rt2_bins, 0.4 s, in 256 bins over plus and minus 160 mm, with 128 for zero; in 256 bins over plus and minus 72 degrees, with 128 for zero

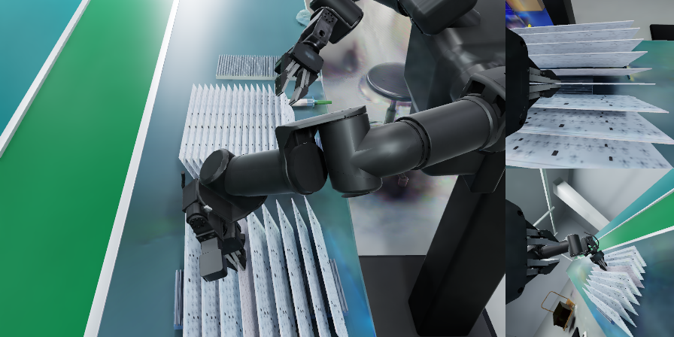R 344 7 388, 37 88 -30, -81 15 -56, 29. L 453 254 107, -36 -3 -93, 93 8 -37, 3. Camera 431 902 983, -1 -74 -67, -100 1 0

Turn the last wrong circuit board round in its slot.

0 128 128 128 128 128 128 183 130 130 182 129 116 127 255
